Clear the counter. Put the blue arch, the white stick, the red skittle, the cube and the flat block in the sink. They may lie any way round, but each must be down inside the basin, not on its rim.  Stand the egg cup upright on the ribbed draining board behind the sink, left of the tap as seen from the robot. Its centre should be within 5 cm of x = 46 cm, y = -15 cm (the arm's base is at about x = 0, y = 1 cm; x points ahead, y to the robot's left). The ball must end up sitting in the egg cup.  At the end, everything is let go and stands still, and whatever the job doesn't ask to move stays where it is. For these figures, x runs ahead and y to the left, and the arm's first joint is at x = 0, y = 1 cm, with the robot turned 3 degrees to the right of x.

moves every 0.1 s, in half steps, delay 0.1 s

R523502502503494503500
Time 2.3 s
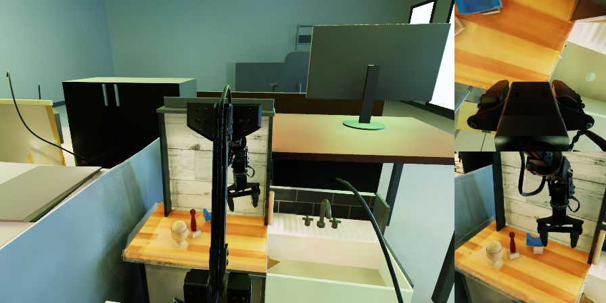C519 R510598409508600502402508483056

R545506506504486506500
R572506507511464517500
R590506510520444527500
R596504510523442530500
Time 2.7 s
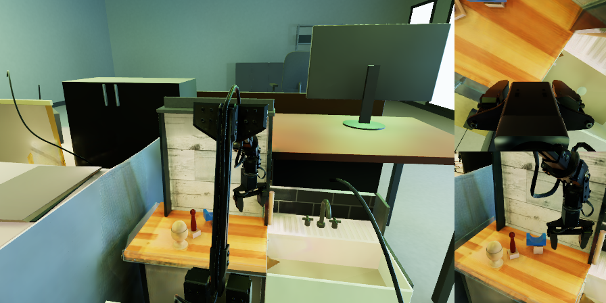C519 R517598409498600508409501458056

R596506510523442530500
R587510517522438532500
R583512524520438533500
R579518540518438532500
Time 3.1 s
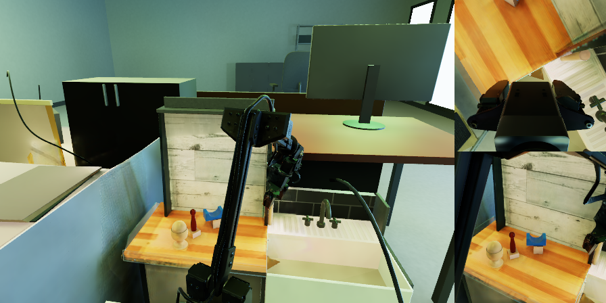C519 R532597414470594517443497418056

R574526553518436532500
R545532563513460522500
R514542567506480513500
R487536553502490507500
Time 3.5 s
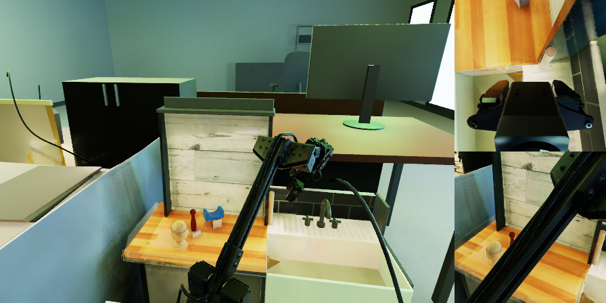C519 R545598425450586513476501403056

R473532539
R464520527497496503500
R469510520
R478508513
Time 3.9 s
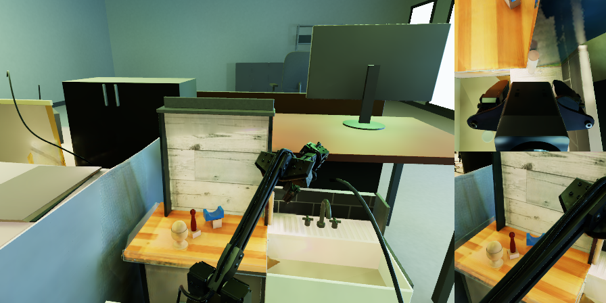C519 R543601431449585512479501402056

R486506508
R490504505
R490504505
R490504505
R492504504
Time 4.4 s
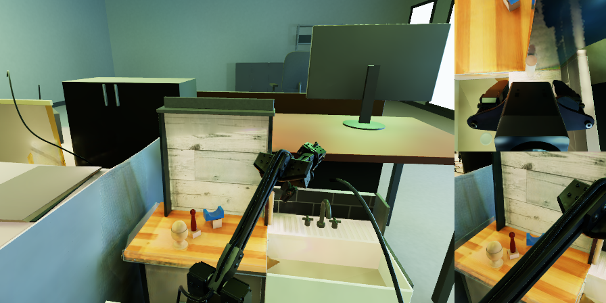C519 R541602432449585512479501402056

R495502502
R497502501
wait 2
R496502500502498501500
R489506500502496501500
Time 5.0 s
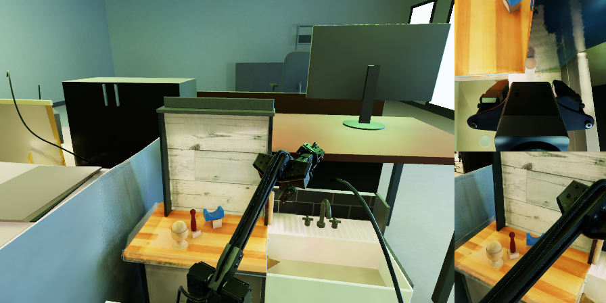C519 R541602432448585512480501402056

R487508501500494500500
R487504501500492500500
R486506503503492499500
R488508504503494499500
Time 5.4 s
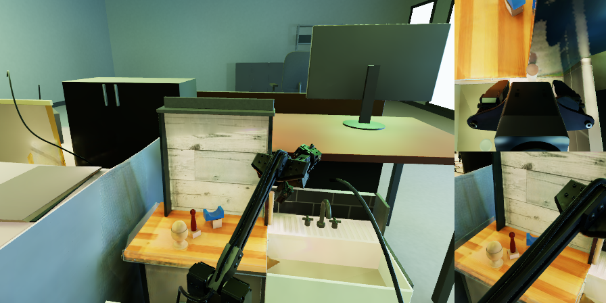C519 R538603432446584509482499402056

R487508501
R487508501503494499500
R491506501
R492504504
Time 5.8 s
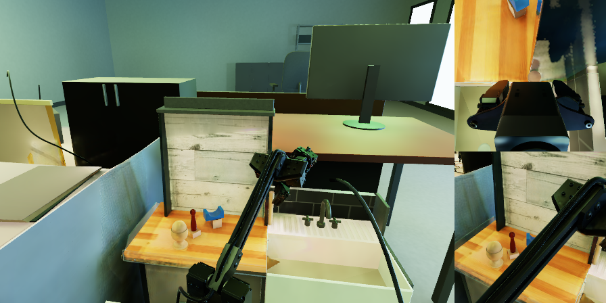C519 R535606432445584507484498401056

R490504505
R490504503
R493502502
hold
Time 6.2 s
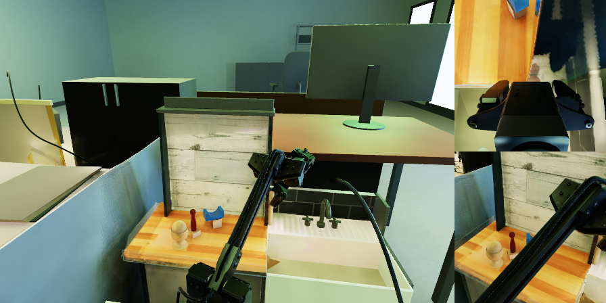C519 R534607432446584507484498401056

R497496503
R497496501
hold
hold
hold
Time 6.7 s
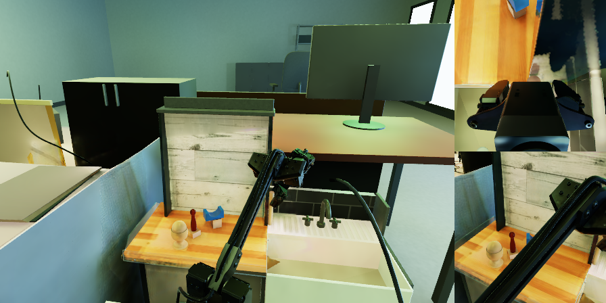C519 R534607432446584507484498401056

hold
R497498501500500500460
R497500501500500500460
R500500500500500500460
